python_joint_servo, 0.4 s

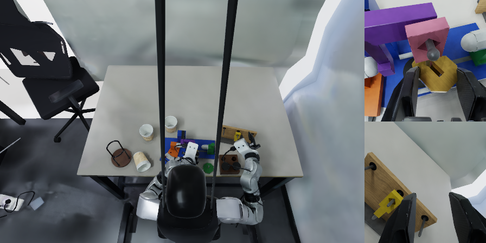R joints -7 -37 -19 -41 -12 46 30, 331 -260 194, 98 2 -18, 14 -71 69, 31. L joints -34 8 -31 -20 -65 63 64, 303 -28 71, 75 -24 -62, -31 -95 -1, 36. Camera -117 3 1061, 51 3 -86, 3 -100 -2
right.servo_j([-0.126, -0.642, -0.337, -0.714, -0.209, 0.798, 0.529])
right.gripper.move(0.031)
left.servo_j([-0.601, 0.135, -0.537, -0.349, -1.143, 1.096, 1.113])
left.gripper.move(0.036)

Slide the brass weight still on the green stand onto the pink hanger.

right.gripper.move(0.032)
left.servo_j([-0.635, 0.165, -0.514, -0.308, -1.138, 1.083, 1.055])
left.gripper.move(0.023)
